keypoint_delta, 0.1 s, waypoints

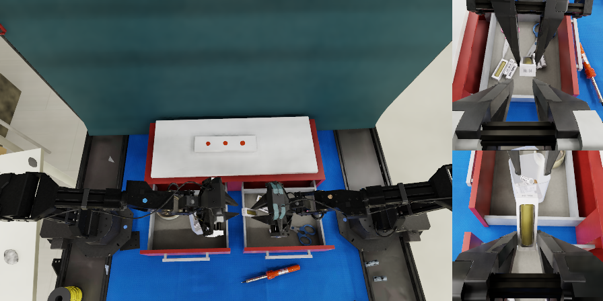R 79 816 163, -78 62 -1, -3 -3 100, 19. L 22 772 165, 81 58 4, 5 0 -100, 20. Camera 1012, 0 91 41, 100 0 0

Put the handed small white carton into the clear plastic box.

R500493496490488512491490484 L503501495509486503510486494
